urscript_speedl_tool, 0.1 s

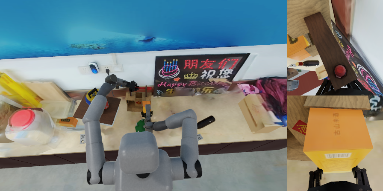R 7 1188 607, -5 56 82, 100 0 6, 62. L -66 974 719, 70 68 22, 6 -36 93, 14. Camera 1249, -2 83 55, 100 2 0

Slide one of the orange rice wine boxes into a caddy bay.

speedl(in_tool([0.004, 0.005, 0.007, 0.00, 0.00, 0.00]), a=5) # right
rq_move(180) # right
speedl(in_tool([0.000, 0.000, 0.000, 0.00, 0.00, 0.00]), a=5) # left
rq_move(255) # left
